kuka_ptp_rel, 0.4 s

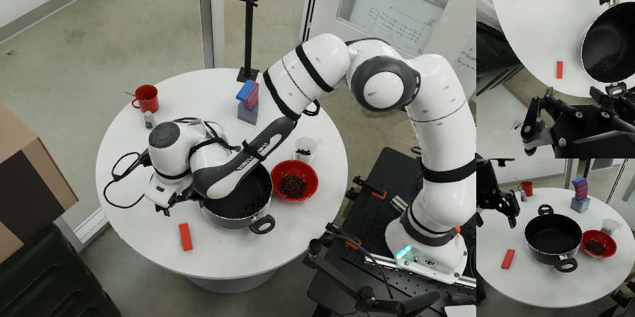R joints -7 41 39 -101 -33 128 -90, 577 295 204, -3 -1 -100, -67 -74 2, 88. Camera 170 679 1243, 30 -48 -82, -85 -53 1

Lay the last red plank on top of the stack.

PTP_REL {A1 3.24, A2 4.28, A3 -4.30, A4 1.19, A5 -1.03, A6 4.07, A7 0.56}
GRIP(88.2)
